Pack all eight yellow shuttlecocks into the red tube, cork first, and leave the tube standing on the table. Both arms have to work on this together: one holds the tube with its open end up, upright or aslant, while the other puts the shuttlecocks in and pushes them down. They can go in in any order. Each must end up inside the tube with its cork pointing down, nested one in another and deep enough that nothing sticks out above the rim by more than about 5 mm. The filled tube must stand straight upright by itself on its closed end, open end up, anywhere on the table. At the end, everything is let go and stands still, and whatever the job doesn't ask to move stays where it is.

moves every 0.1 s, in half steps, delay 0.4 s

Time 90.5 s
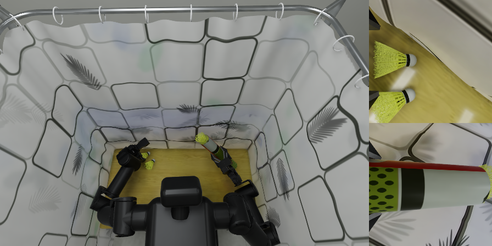C558 R549801386450494587577451541066e593784259 L424836390517594529561513422080e399784297

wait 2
L500520502
L499540506
L499558504
L495562505
L496554501
L496542501
L498522500500502500460
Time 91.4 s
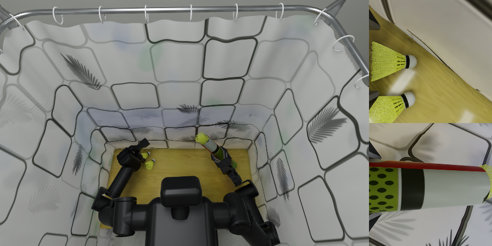C558 R549801386450494587577451541066e593784259 L424840391517594530561514422080e400785296

L500508500500502500460
L498500500500500500460
L498500500500500500477
L498500498500500500480
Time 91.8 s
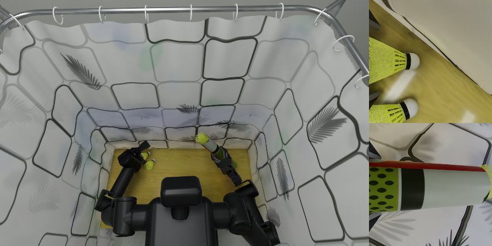C558 R549801386450494587577451541066e593784259 L424851392517594530561513422075e403787296

L498500498500500500480
L500500500500500500480
L502460498502504502490
L505422495505510503490
